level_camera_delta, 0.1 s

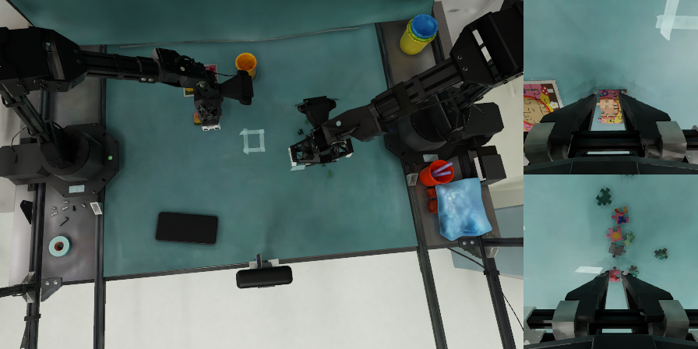R 134 828 221, -4 100 -1, 98 4 17, 14. L -147 845 367, 0 100 0, 11 0 -99, 28. Camera 861, -1 98 21, 100 1 0

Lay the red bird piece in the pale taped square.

R498495499499500501496 L500500500500500500499
